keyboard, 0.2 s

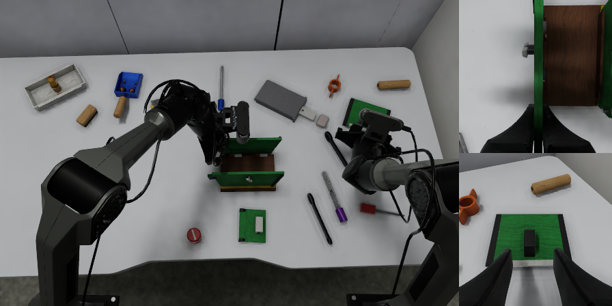R 331 802 415, 32 51 80, 93 -1 -37, 40. L -26 792 365, 25 97 0, 1 0 -100, 6. Camera 853, -1 92 40, 100 1 0

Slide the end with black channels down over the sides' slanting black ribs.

R> d4 f5 w13 i1 x1 L> x6
